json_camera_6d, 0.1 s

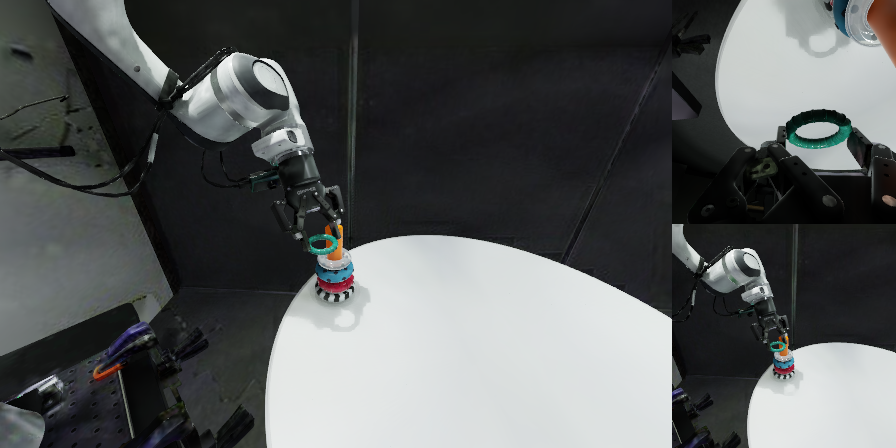R -27 34 480, 33 94 0, 83 -29 48, 64. Camera 473, -1 -88 -48
{"arm": {"position": [-0.027, 0.034, 0.480], "rotation": [-0.457, 0.163, 0.875, 0.827, -0.286, 0.485], "gripper": 0.064}}

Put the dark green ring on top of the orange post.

{"arm": {"position": [-0.012, -0.020, 0.509], "rotation": [-0.448, 0.180, 0.876, 0.832, -0.274, 0.482], "gripper": 0.051}}
